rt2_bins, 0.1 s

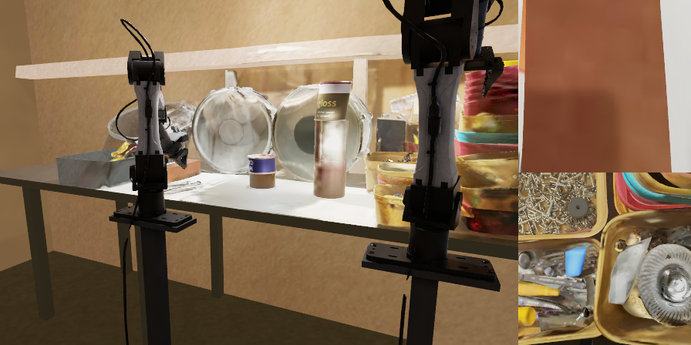R 270 -356 310, 47 -1 -88, 0 -100 1, 93. L 407 555 65, 60 3 -80, -8 -99 -10, 93. Camera -654 -284 280, 89 41 -19, 42 -91 0

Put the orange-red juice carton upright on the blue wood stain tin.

0 128 128 128 128 128 128 0 128 128 123 127 129 128 0
